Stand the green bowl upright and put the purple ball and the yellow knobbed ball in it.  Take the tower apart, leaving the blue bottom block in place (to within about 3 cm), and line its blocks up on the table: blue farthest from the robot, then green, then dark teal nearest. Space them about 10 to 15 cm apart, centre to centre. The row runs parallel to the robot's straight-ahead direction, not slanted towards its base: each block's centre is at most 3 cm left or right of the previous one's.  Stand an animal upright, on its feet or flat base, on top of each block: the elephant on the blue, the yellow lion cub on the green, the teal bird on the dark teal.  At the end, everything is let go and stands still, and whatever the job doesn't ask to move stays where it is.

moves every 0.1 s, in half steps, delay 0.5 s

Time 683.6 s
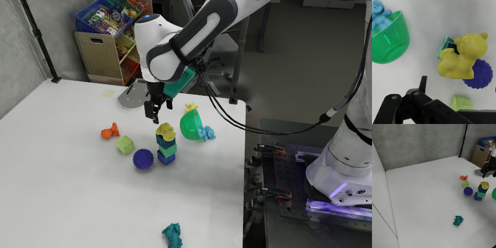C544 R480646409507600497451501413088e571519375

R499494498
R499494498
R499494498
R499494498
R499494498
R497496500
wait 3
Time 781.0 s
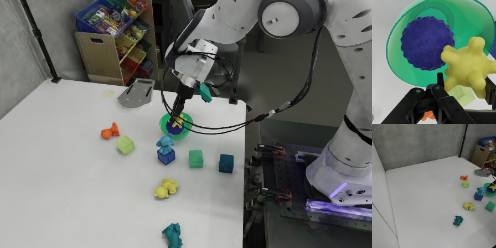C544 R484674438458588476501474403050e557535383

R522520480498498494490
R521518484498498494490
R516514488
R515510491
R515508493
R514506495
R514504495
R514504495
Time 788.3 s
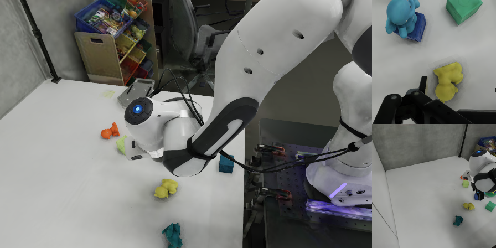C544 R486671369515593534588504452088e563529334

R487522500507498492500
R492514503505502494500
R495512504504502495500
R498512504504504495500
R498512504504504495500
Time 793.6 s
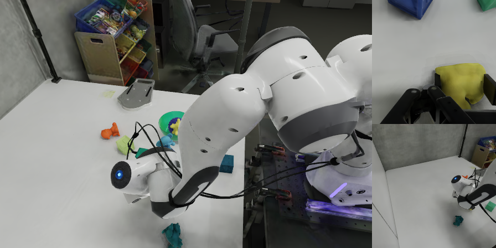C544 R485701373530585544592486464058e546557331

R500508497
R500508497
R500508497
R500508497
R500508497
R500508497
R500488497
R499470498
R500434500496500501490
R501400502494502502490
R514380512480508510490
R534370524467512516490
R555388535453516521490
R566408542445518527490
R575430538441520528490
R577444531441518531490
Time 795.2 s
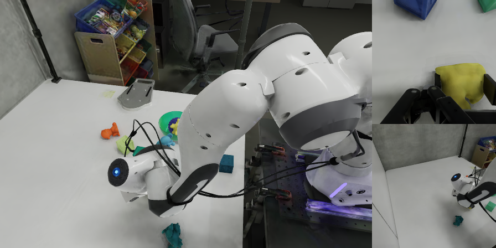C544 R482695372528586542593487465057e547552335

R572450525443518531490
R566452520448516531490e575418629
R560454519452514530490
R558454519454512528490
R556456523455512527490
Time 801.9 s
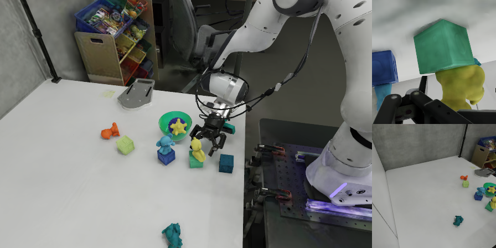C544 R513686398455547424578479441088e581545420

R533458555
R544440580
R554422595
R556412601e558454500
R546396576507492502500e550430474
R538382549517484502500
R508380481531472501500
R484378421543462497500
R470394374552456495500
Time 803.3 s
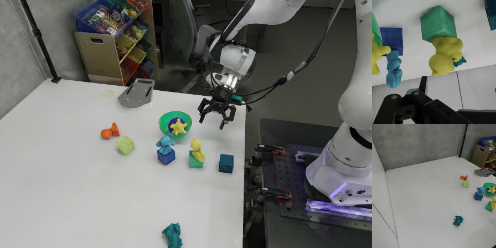C544 R522664413464558427585488449088e591527410

R478478378562456498500
R474484378560458499500
R472492390553462499500
R475498403547468499500
R477504419541472501500
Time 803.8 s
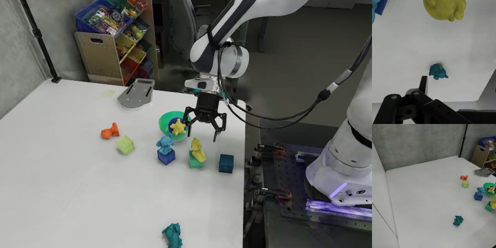C544 R513655385486584447597500474088e589511382

R478508429537476499500
R476514433533478500500
R472520435530480499500
R467530435529480498500
R461538434529480498500
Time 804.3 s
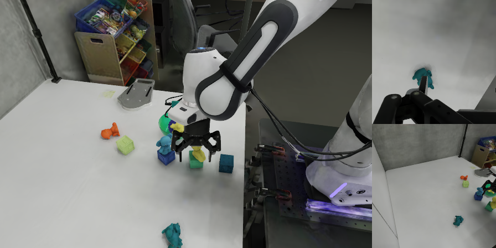C544 R507653362499598478600502503088e590507367

R458548429530478497500
R458554429532478495500
R454578422538474493500
R449600415545472493500
R449612418545474493500
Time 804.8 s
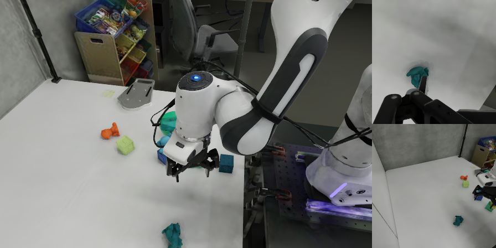C544 R504656347499600503598500522088e585509361

R447620422544476494500
R449608441538482496500
R450594458533484497500
R456570476527490499500
R460552488523494500500
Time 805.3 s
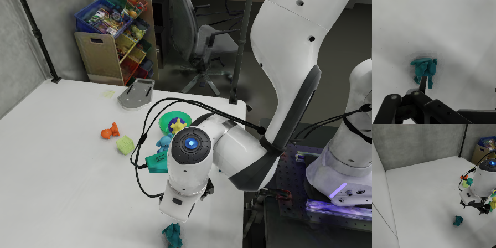C544 R500667330497597525591492540088e571518353

R468530502516498501500
R473516511513500500500
R479508516510502500500
R482502519508502501500
R486502518508502501500
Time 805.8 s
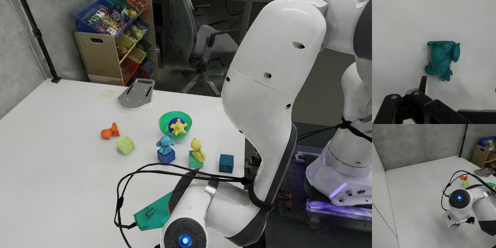C544 R496682319495592539586484548088e558531342

R488502517508502501500
R489502516508502501500
R489502516508502501500
R489502516507502499500
R489504516507502499500
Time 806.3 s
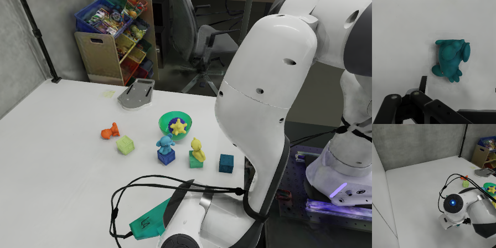C544 R494684317495591542585482549088e555534340

R489504516507502499500
R489504516507502499500
R489504516507502499500
R489504516507502499500
R491504512507502499500
R495502506
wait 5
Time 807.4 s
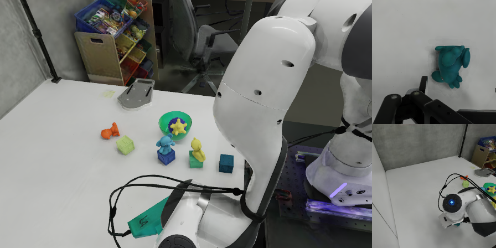C544 R492685319495590544586481548088e555535339

hold
hold
R501518507498502501500
R499534516
R498554524500502503500
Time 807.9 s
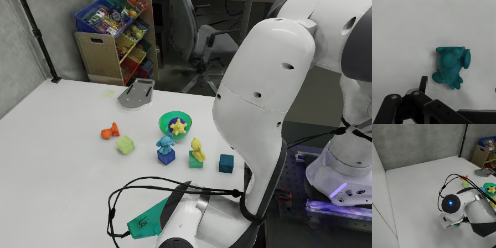C544 R492685320495589545586481548088e554536339

R496570528
R492578526496500505500
R491578525496500505500
R488564517495500504500
R489550511495500504500
R488532501494498505500
R491518495494498505500
R493508491495498504500
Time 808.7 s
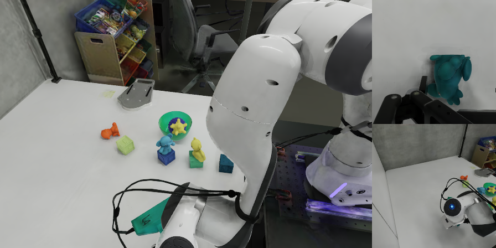C544 R493695326496588547586480546088e551541338

R494504489495498504500
R495504491495498504500
R497504492
R498506494
R498506494
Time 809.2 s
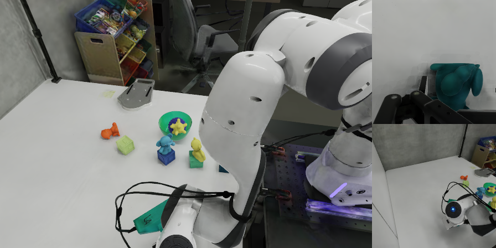C544 R492701329496588547587480546088e549546338

R498506494
R498506494
R498506494
R499504496
hold
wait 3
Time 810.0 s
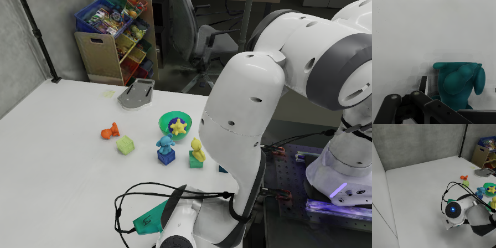C544 R491701328495588546587481546088e549546338

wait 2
R504500502
R504496502
R504490502
R503490500
R503490500
R503490500500500500460
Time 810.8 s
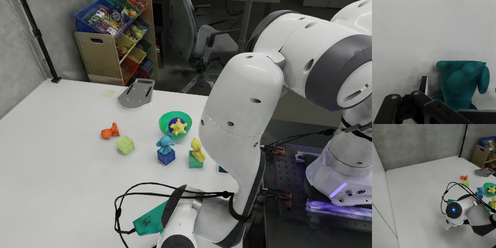C544 R491701327494589545587482547088e548546338

R503490500500500500460
R503490500500500500460
R503490500500500500460
R503490500500500500460
R503490500500500500460
R503490500500500500460
R504492502500500500460
R504494502499500498460
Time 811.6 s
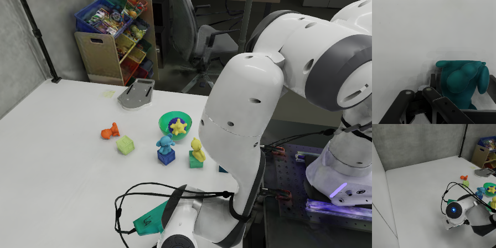C544 R491701327494589545587482547058e549546338

R501498502499500498460
hold
hold
hold
hold
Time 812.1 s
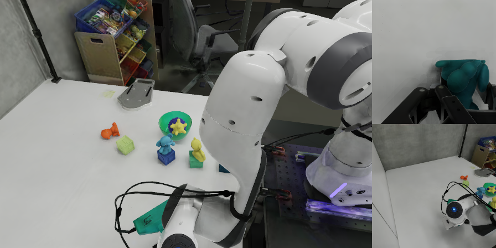C544 R491700328493589545587483547043e549545338

hold
hold
hold
R502500496
R502500496
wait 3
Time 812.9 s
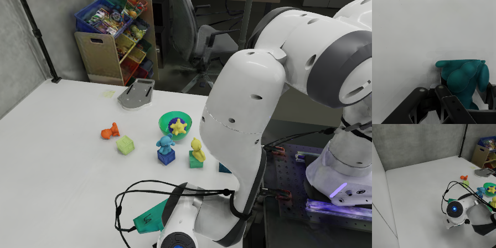C544 R491700328493589545587483547043e549545338

hold
R500480500
R500462500
R501426502
R502398503
R514376515498504497490
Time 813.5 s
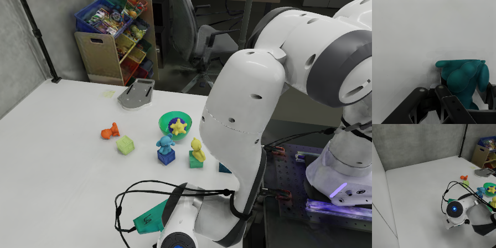C544 R491700328494589545587483547043e549544339

R525364526491506495490
R549382553474510490490
R569402576461514485490
R576434585452516484490
R576458585449516486490
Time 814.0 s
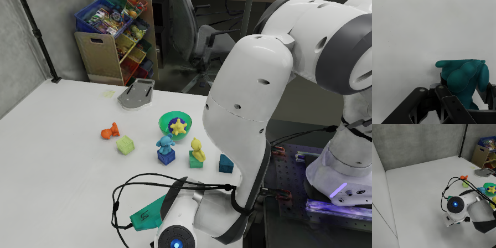C544 R490692327493590543586484548043e552539341

R572474573450514488490
R567482560453512488490
R561484549457510490490
R553484545458510492490
R550484545458510492490
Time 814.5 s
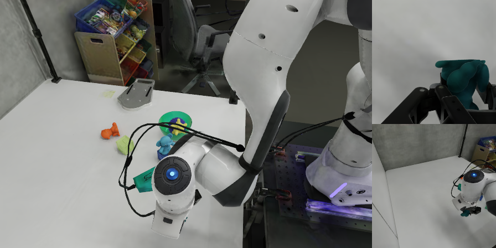C544 R496674336502597524588487545043e563523355

R548484549455512492490
R550484555451512490490
R554482559450514488490
R559480566442514484490
R561480569437516483490
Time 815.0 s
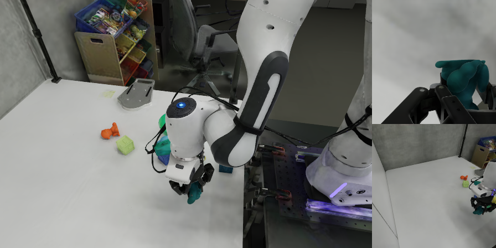C544 R509672350512599492591492540043e573517374

R560482570429516484490
R552482571425518485490
R544482570422520485490
R539482573421520486490
R536488576422522485490e538620650
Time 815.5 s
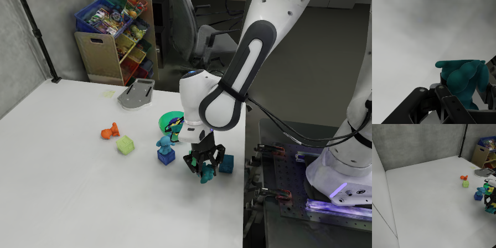C544 R523669365519591462594495533043e583517390

R535494577423522486490e540638649
R528522572430518488490
R527550568439514489490
R512576544457506493490
R499590521472500494490
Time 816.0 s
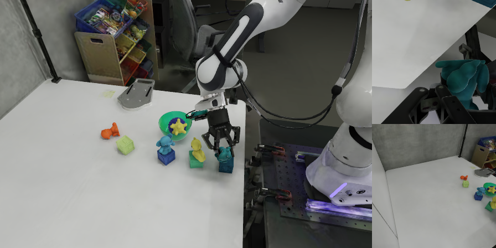C544 R539664381521565427597495524043e593526409

R491578507485496497490e489614554
R490562503490494497490e491590537
R491538505495494496490
R491522507496496495490
R492512506496498495490
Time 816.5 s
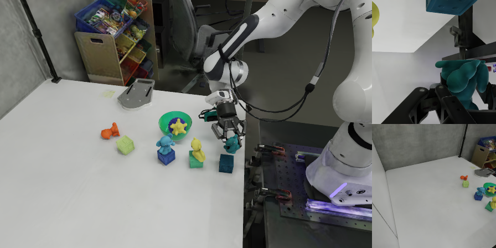C544 R545670392514538408599496513043e599544427

R495508506498498494490
R498506504497498492490
R498506504497498492490
R498506501497498492490
R498506501497498492490
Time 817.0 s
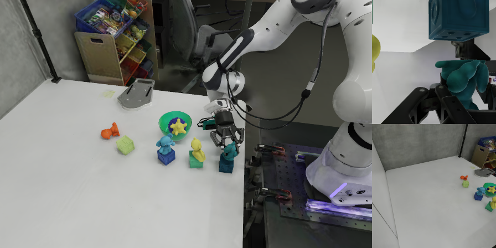C544 R544677391515535408599498515043e598554432

R498506501497498492490
R498506501497498492490
R498506501497498492490
R498506501496498495490
R498506501
R498506501
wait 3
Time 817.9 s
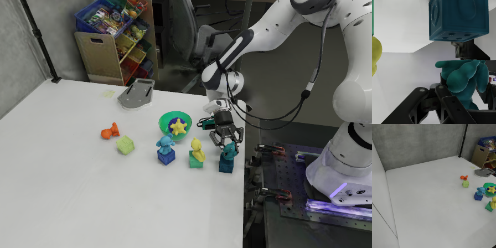C544 R544677392516535408599496515043e598555432

hold
hold
hold
hold
R500510497
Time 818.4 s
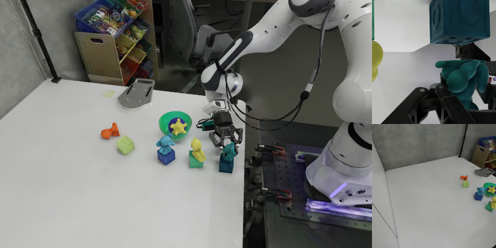C544 R544678392516534407599496516043e598557433

R499520496499500498490
R499528496
R498532497
R499534498e504534512
R501532502e506532511
R500524503
R496514501
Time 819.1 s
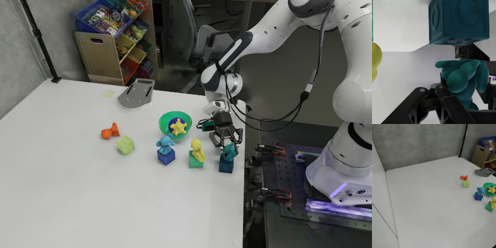C544 R544678392516533407599495516043e598558433

R494508502
R494504502
R497502502
hold
hold
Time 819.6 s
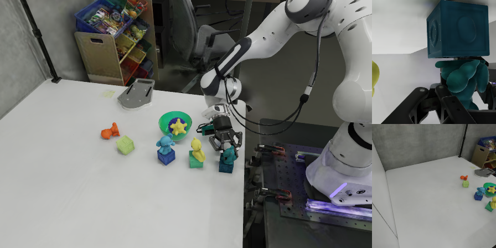C544 R545683391518532407598494517043e598562435

hold
R498502501501504502540
R497502500500504500540
R499504498500502500540
R498504497500502500535
R498504497501502502526
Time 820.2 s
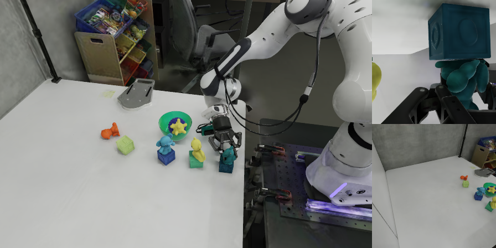C544 R544683391518532407598494517043e598563435

R499504498503502500518
R499504498503502500509
hold
hold
hold
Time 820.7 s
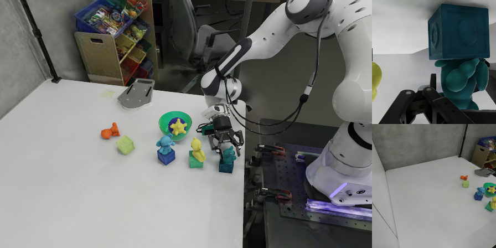C544 R544683391517532407599494516076e598563435

hold
hold
hold
R502498496
hold
hold
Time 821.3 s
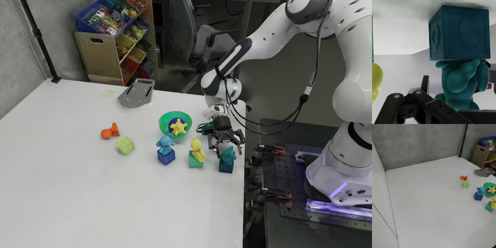C544 R544684392517533407599494516085e599563435

hold
hold
hold
hold
hold
